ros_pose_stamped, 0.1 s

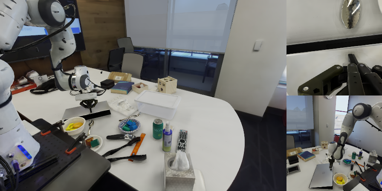R 479 194 68, 0 -1 -100, -71 70 0, 0. Camera -61 -624 649, 75 48 -46, 52 -85 -2
pose: {position: {x: 0.4790, y: 0.1938, z: 0.0684}, orientation: {x: 0.387, y: -0.922, z: 0.003, w: 0.001}}
gripper: {position: 0.0000}

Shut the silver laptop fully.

pose: {position: {x: 0.4802, y: 0.1942, z: 0.0583}, orientation: {x: 0.387, y: -0.922, z: 0.003, w: 0.001}}
gripper: {position: 0.0003}
